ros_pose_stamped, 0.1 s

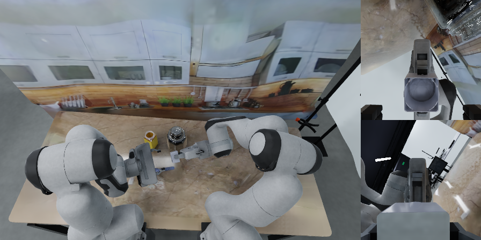R 331 -12 205, -26 97 0, 49 13 -86, 53. L 311 62 205, 27 -96 0, 84 23 50, 78. Camera -117 -39 1191, 56 0 -83, 0 -100 0
right_pose: {position: {x: 0.3313, y: -0.0121, z: 0.2051}, orientation: {x: -0.654, y: -0.273, z: -0.095, w: 0.699}}
right_gripper: {position: 0.0533}
left_pose: {position: {x: 0.3105, y: 0.0625, z: 0.2049}, orientation: {x: 0.559, y: 0.433, z: -0.269, w: 0.654}}
left_gripper: {position: 0.0779}

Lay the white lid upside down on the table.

right_pose: {position: {x: 0.3314, y: -0.0121, z: 0.2053}, orientation: {x: -0.654, y: -0.273, z: -0.095, w: 0.699}}
right_gripper: {position: 0.0429}
left_pose: {position: {x: 0.3105, y: 0.0596, z: 0.2049}, orientation: {x: 0.560, y: 0.433, z: -0.270, w: 0.653}}
left_gripper: {position: 0.0778}
